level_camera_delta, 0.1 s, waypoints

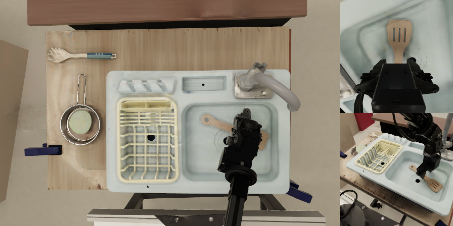R 94 730 -58, 2 100 2, -34 2 -94, 39. Camera 788, -7 100 -3, 100 7 0

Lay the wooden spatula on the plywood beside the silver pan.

R497520494496499501461
